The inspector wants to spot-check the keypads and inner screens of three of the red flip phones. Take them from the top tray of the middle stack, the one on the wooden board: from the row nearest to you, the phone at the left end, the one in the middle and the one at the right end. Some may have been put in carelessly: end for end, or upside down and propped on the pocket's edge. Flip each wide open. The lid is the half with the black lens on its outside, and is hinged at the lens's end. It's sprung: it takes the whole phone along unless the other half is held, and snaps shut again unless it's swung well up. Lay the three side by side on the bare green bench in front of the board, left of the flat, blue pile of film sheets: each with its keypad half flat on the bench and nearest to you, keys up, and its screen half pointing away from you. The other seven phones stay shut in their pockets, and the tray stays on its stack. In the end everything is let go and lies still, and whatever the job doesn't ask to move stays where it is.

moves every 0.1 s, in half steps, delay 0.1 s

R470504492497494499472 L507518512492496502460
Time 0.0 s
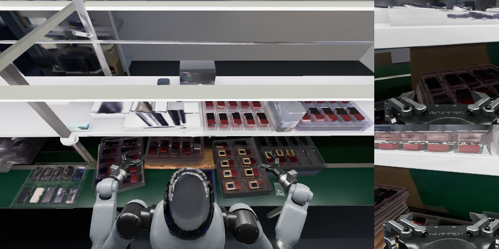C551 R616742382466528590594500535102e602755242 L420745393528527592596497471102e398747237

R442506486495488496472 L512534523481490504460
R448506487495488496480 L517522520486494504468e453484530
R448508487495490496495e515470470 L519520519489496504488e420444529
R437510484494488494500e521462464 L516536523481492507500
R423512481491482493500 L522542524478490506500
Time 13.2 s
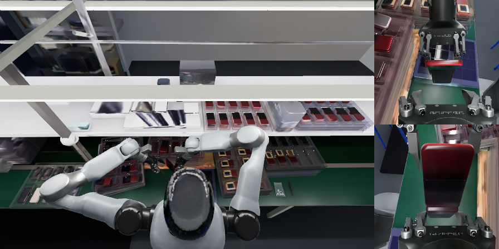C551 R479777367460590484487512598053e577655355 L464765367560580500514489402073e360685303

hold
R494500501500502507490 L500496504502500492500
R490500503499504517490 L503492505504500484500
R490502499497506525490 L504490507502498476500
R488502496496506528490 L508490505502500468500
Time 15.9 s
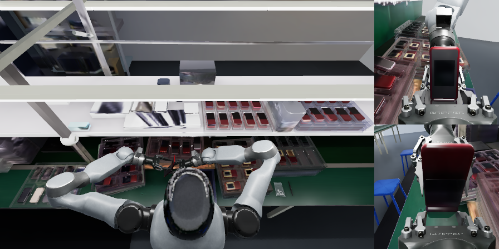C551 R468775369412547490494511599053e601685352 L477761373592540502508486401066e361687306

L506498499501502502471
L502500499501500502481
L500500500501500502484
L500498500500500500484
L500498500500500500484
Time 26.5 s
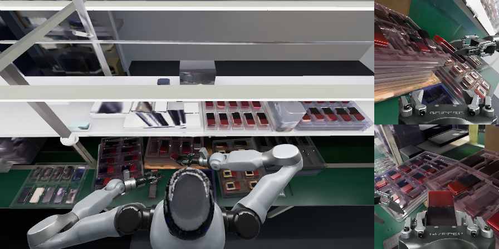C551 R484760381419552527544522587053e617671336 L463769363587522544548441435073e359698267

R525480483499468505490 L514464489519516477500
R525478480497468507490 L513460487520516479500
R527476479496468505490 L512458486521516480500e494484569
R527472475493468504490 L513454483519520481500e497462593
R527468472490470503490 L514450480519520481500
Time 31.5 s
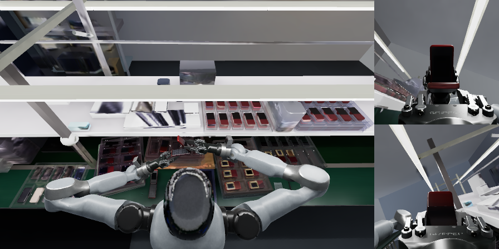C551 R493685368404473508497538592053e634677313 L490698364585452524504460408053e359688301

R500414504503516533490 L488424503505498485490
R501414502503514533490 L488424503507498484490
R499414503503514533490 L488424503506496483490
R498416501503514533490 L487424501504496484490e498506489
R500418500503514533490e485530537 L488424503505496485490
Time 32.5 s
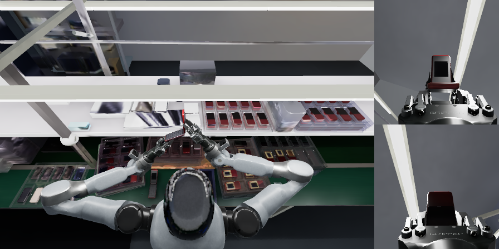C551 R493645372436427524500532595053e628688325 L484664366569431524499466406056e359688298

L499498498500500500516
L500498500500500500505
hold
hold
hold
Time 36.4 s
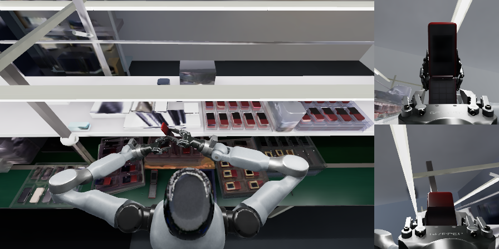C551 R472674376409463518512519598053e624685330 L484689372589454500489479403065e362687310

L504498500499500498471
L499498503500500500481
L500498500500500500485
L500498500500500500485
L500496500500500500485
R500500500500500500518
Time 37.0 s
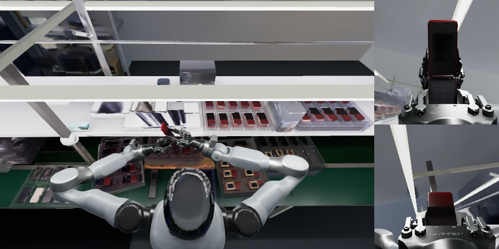C551 R472674376409463518512519598053e624685330 L485689372588453499488479403053e362687311

R500500500500500500518
R500500500500500500514
hold
hold
hold
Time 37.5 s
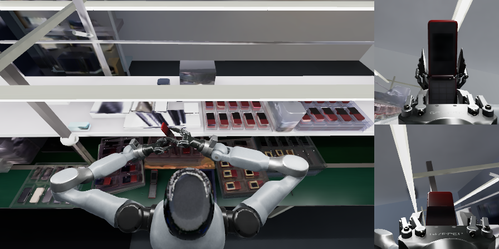C551 R472674376409463518512519598070e626685328 L485689372589453499488479403053e362687310

hold
R527512495 L479522501498498504490
R554524489 L458542500494496506490
R551526495 L462540502494496506490
R547528497502498496500 L474548499490494511490
R552534494509496492500 L475562494487492517490
R561542505510500489500 L473570493485492518490
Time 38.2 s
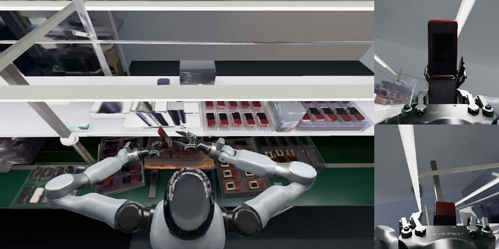C551 R484679372407465513509514599070e631687320 L477701371592463507496471404053e360689302

R541528506505502492500 L485540495492496510490
R525524511508500490500 L488542496490494511490
R519528508517496485500 L486560492485492518490
R522528517519498484500 L480566491485490518490
R521530515519496484491 L487564489484490516490
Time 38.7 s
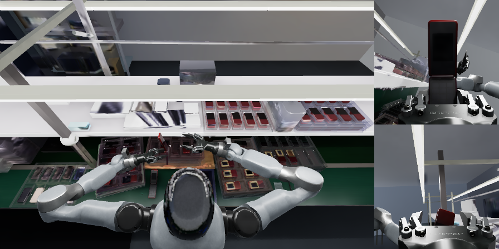C551 R491687372404474507507502600070e634686314 L472716370596477517507461408053e358690290

R520532514519496481491 L491568489482490517490
R518528515516498484493 L493562488484490516490
R519526512519496484500 L495560487485490518490
R520532514521496480500 L493566485484488519490
R516526516516498484500 L496554489486490515490
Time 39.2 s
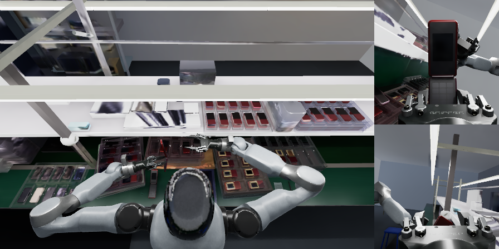C551 R496695374401489499500483599061e634684314 L470734368596498529524451416053e358692277

R515526514518498483500 L497554488486490515490
R514536512523496479500 L495564487485488521490
R513524513517498485500 L496548486487490517490
R514524512516496484500 L497546488487490517490e507512461
R516534511522494478500 L495562487483488522490e508514458
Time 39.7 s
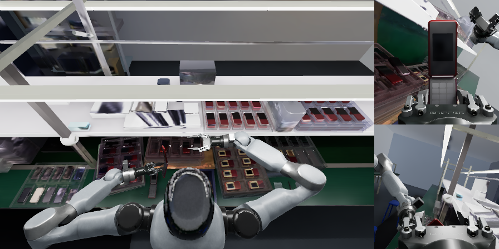C551 R499702376400506494492467594061e633682315 L468750366591519538542447426053e359693268

R513522513517498485500 L498542489488490514490
R513524513517498485500 L500540488490490515490
R515536514523496477500 L495560487484486524490
R510520513515498486500 L497538488489492516490
R509520511515498486500 L500534488490492515490
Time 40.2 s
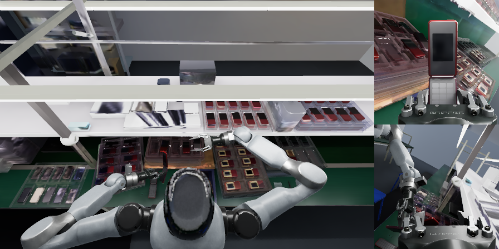C551 R503709379403523493483453587061e632679316 L466763364581539543558447438053e360694261

R514536512523496477500 L491558489484484524490
R515536517526494473500 L494562483481482527490e503508489
R515536517526494473500 L496558481483484526490e499508503
R515536517526496473500 L497554483485484525490
R515536517526496473500 L497556483483482526490
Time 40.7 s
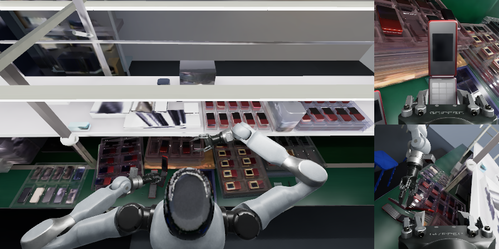C551 R507719384411546497467440573061e631675317 L460780363559564549580458458053e360694263

R511534514526494473500 L499554482483484526490
R510534513526494473500 L499552482483484526490
R508534514526494473500 L496550486483482526490
R507536512524494474500 L496550486483484526490
R507534512524494474500 L495548487486484527490
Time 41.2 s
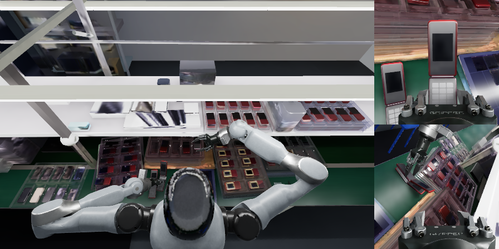C551 R511728389426567507447436555061e629670319 L457794360531583545595475480053e359691287

R509536511526494473500 L492546486486482527490
R507534512526494473500 L492548484485484525490
R506536510524494474500 L491548489487484524490
R507534512523494472500 L490558495490486522490
R506536510523494472500e480470517 L491568496491488520490e578506626
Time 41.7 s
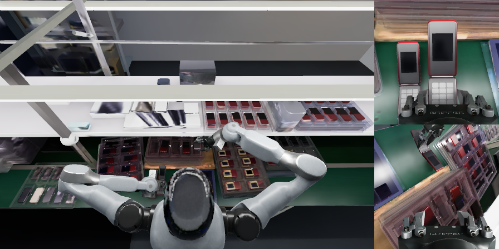C551 R514737394444580522429440538061e626665322 L453807357504592538600496498053e369689324

R504534511525494471500 L492570498493492511490e565504594
R506536510525494471500 L493564504499498505490
R506536510523492472500 L493554500
R506538510522492471500 L496546498e534504538
R507538512522494471500 L497526499e533488536
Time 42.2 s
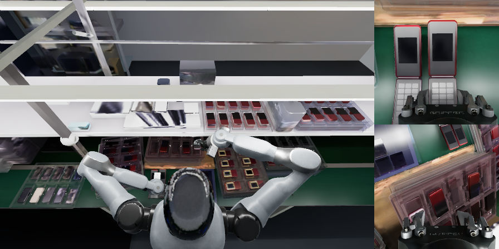C551 R516744399465585540414454521061e619659328 L453822356499594535600501502053e380691341

R504536511523494472500 L497508502
R504536511522492471500
R504538511522492471500
R505538513524494469500 Le521480520
R506540510521494469500 Le526478524
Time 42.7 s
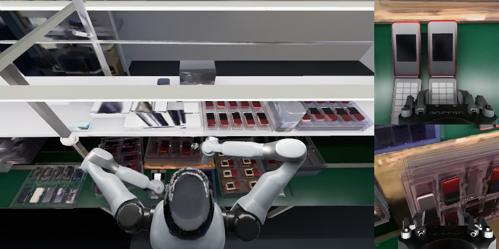C551 R518751405485580558403476508061e606654338 L452822356498594535600501503053e384690345

R503540510519492470500
R505538513522494471500
R506546522518494475500
R505548527512496481500 Le520482518
R510540532510500485500 Le524480521
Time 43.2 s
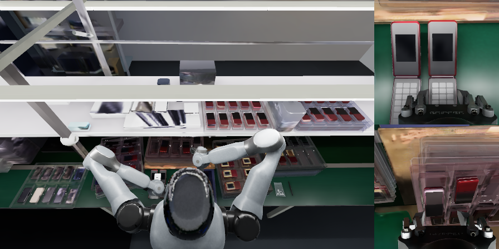C551 R519760410499570571400498501061e590652348 L452822356498594535600501502053e386688347

R504526523505498490500e486530523
R505520520e508536514
R503518521
R503514521
R501512518 Le514488512
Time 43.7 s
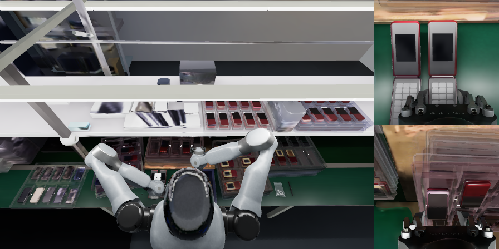C551 R519765415501568573400502499061e587658352 L453822356498594535600501502053e388686349

R504512514e511526507 Le514488512
R503512512e515530505
R503512512
R502510515
R503506512
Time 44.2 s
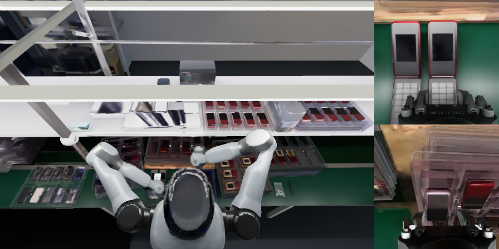C551 R519768418501568573400502499061e588662354 L452823356498594535600501502053e390685350

R503502505
Re507510500
Re507510500
hold
hold
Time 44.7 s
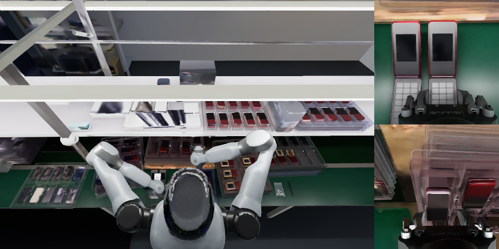C551 R519768419501568573400502499061e588664354 L452823356498594535600501502053e390684350

hold
R505512525501502502500 L500500500500500500514
R509522546502504503500 L500500500500500500513
R513526548502506503500 L500500500500500500510
R511526542
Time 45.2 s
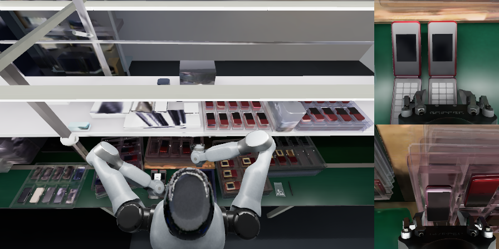C551 R520771425501568574400500502061e588666355 L452823356498594535600501502065e390684350

R506526529
R504526519
R501524509e501528506
R500522507e503528505
R499512503498502501477 Le508494505
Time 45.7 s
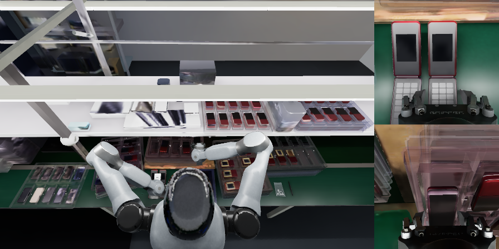C551 R521777430501568574400500502061e588671356 L452823356498594535600501502065e390684350

R501502502500502500477 Le508494505
R500500500500500500485
R500500500500500500485
R500500500500500500485
hold
R501480497 L500470493
R500460496 L501438486
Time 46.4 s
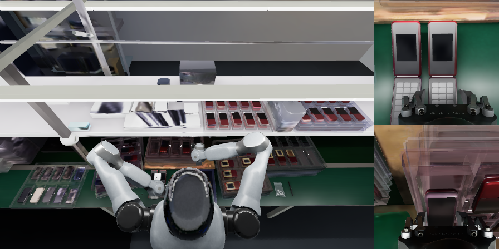C551 R521777430502568573400500503053e589671356 L452820356498593536600502502065e390681349

R496442477 L511414484498508497500
R494436459 L517404485497514495500
R494446443499500505490 L525422503498518492500
R495456438496502509490 L532446511498522492500e465464449
R498466438495502508490 L526458520499520494500e472476456
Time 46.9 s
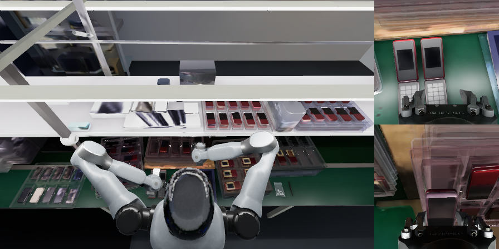C551 R521764420501569572400497504053e595665351 L456801355506594533599498489065e382667338

R498470450489506516490 L533454524498526489508
R503476454480512526490 L537448531499530487508
R507476468480514528490 L533446536502530487506
R504478472480514528490 L533446536502530487500
R505480474479516527490 L533444532503530486500
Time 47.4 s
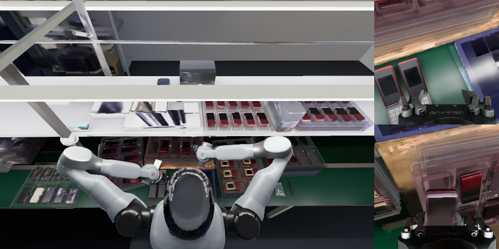C551 R523759409493580560404479517053e607665343 L467788361525593527591487461073e375661327

R504480472479518527490 L532442534505530485500
R504482472478518525490 L531444528505528485500
R505482474478518525490 L529442529508528486500
R504482476477522523490 L532440525510528485500
R504482476476522522490 L531438524510528485500e502474480
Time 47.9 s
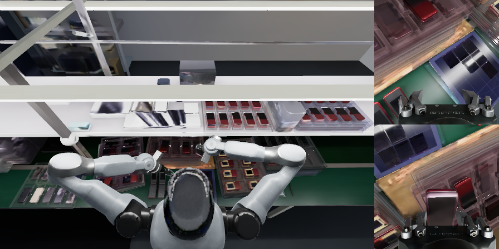C551 R525757400483589543415465539053e617669335 L476773368544587522574478436073e371659318

R503482477477522521490 L528438520511528484500e507464484
R503484477476524519490 L524442521513528487500
R502484476476524519490 L524444516513526487500
R500482477478526518490 L525440515515526486500
R500484477477528516490 L524438513517526485500e505478485
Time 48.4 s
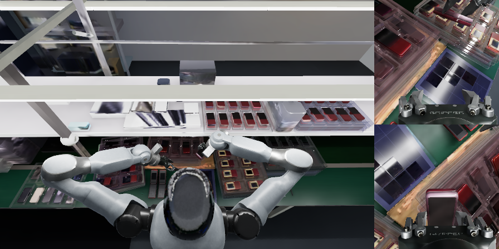C551 R525753391475593527433463565053e622672331 L484758371561577517551479417073e371655313

R497486476477526516490 L524436513518526487500e508472486
R498486478479528515490 L519442508519526489500
R498486478478528513490 L520442507521526488500
R496486474478528513490 L519440505522524489500
R496486477479530512490 L519438505522524489500
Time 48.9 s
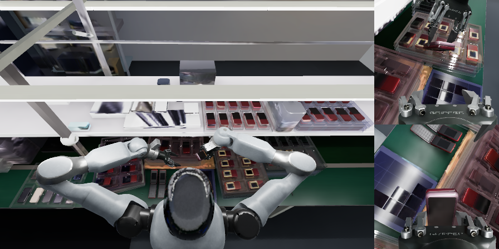C551 R524751384468594514457473586053e624674328 L490742373573567514527490404073e371653310

R496486477482532513490e510492485 L522440501523524491500
R494486478482532513490e510488482 L520442502524524493500
R497488479485526509490 L535468500519520493500
R496492481488522507490 L543494505513512495500
R495492484490518506490 L541508499508510498500
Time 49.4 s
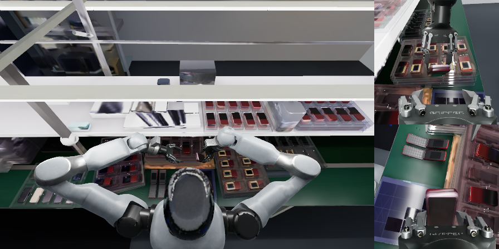C551 R523748378461592509484484597053e626673324 L498732373579560511508507401073e371652311

R496496489493510504490e499474491 L528504500504506500500
R499496494497506502490e498468492 L517508501
R500498493497506499490 L518510503
R498498492497506502490 L517512501
R496498493 L514510501
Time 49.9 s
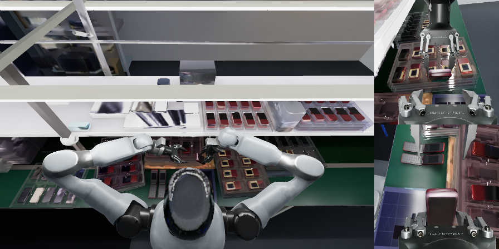C551 R522747376459591507493489599053e627669322 L503734373580560510506509401073e376649317

R500498496498504501490e496468493 L512508500
R499498494498506501490e492460491 L512508500
R500498496497504499490 L514508501
R499498494 L512508500
L507502500
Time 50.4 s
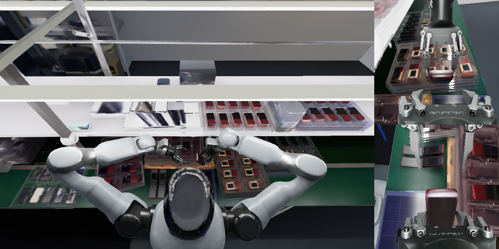C551 R522746374459591507496491599053e626665321 L506736374580560510506509401073e378649320

Re495482496 L503500501
Re495484496
hold
hold
hold
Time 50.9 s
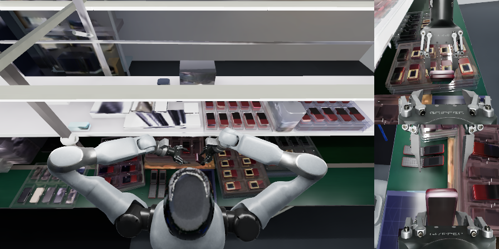C551 R522746374459591507496491600053e626663321 L506736374580559510506509401073e379648323

hold
L523514503501500497492
L544528504501500497492
L547534500499500498495
Re489462493 L542528500
Re485452490 L533524501
R507502503 L529520501499500498500
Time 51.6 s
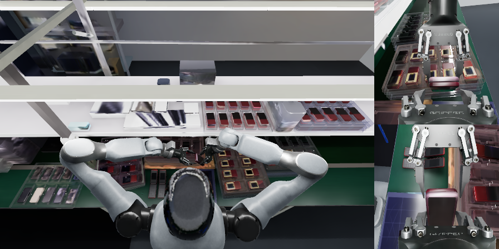C551 R522746374459591507496491599053e624659320 L517743375581558510506509401066e386648331

L515510502499498498471
Re492478495 L503504501500500500471
Re493478492 L500500500500500500480
L500500500500500500484
L500500500500500500484
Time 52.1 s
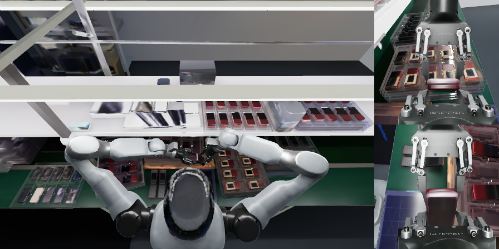C551 R522746374459591507496491599053e624657319 L519745375581557511507509401053e387649334

L499500498500500500484
R501490497501502509490 L495494499501502495490
R501478495501502518490 L489486497503502489490
R505466492502500531490e540520441 L483478494503504482490
R508460493502500538490e546532428 L475476494504506476490
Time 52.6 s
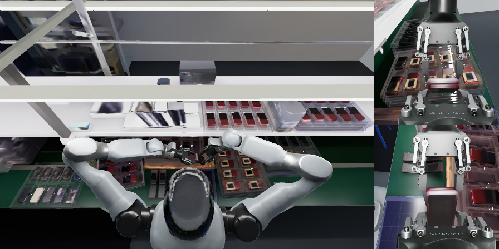C551 R521742374447584508497489599053e628660313 L518740374586550510505511401053e383652331

R513460495502502538490 L472480496503506475490e449552470
R516464495503502536490 L469484500500504477490
R516466500504504537490 L470484504500504477490
R516466500502504538490 L471480506502504476490
R515468498502502538490 L474478504500506477490
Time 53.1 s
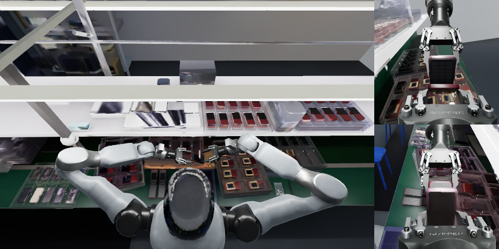C551 R521731371420560509500486599053e637672298 L513733372596527504501513401053e374663326

R514470501502502538490 L475478505500506477490
R514472501502502538490 L475478505502506476490
R513474499501502537490 L477476504500506477490
R513476499501504537490 L478476506500508477490
R512478500502504538490 L478476506499508475490e490550503
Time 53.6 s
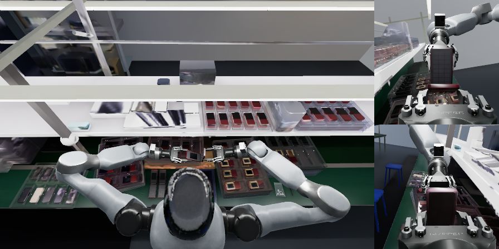C551 R522721369404527509505484599053e641681289 L508725371600505496496514401053e371671326

R512482500499502538490 L480476505499508475490e490556503
R512480500499502538490 L481472507499508475490
R510488501500502531490 L485478507499506479490
R507496500499502526490 L487484505499504482490e498540504
R504500502499500514490 L493490504499502491521e493534497
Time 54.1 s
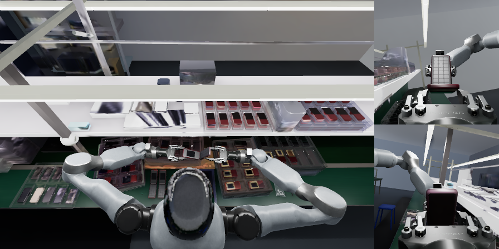C551 R523714368401494509510484598053e641684289 L505720371598485489491513401053e371680328

R502508503 L496494505501500497521
R502504503 L498496504502500499516
L497500499500500500505
hold
hold
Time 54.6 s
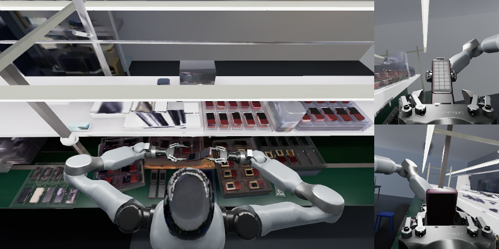C551 R523715368401493510511485598053e641685289 L504719372598484489492514401073e370682327

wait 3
R491496496500504493490 L497506499501502506500
R481494492499508487490 L493510497502504515500
R470482481501510483490 L492512495504504523500
R465480477504512479490 L492514495509504527500e486496473
R476480479504506488490 L495506496507502515500e489508481
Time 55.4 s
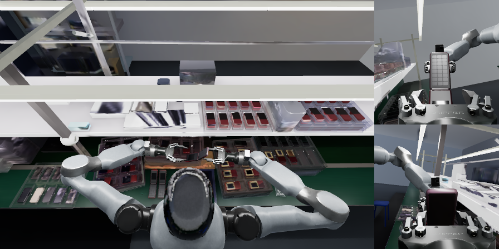C551 R519715367402507518517485597053e642686283 L503723371599501486486515402073e369680325

R478482483503506489490 L498500497504502511500
R478490490501510486490 L498510492504504519500
R475482482503506489490 L497502495508504516500
R485490486502504492490 L498502497505502509500
R487492489502504492490 L498502497504502507500
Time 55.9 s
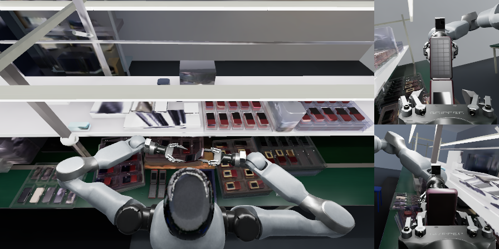C551 R514713364404517524521483596053e642688277 L502724370598512484482518403073e367679321

R486492492502504492490 L498504497503502510500
R485490490503504493490 L501502497503500510500
R486492492502504492490 L500502496505500509500
R485494490502504492490 L500500496505502509500
R489492493503502493490 L499500498504502507500
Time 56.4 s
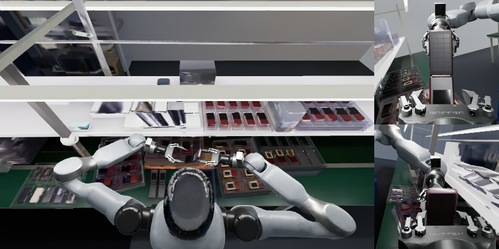C551 R512712364407523529525481595053e642689276 L501725369596521484480519404073e367678320

R493494492
R499496498
hold
hold
L521508497496502493492
L542516491493504485492
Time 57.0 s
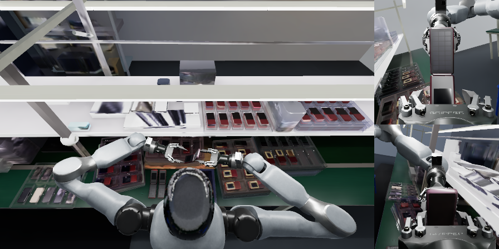C551 R511711363407525529524480595053e642688276 L503725369596520483479520404071e368678322

L542524491493504485494
L533520497495504487500
L517512501496502493471
L505506504497500499471
L500500504500498500481
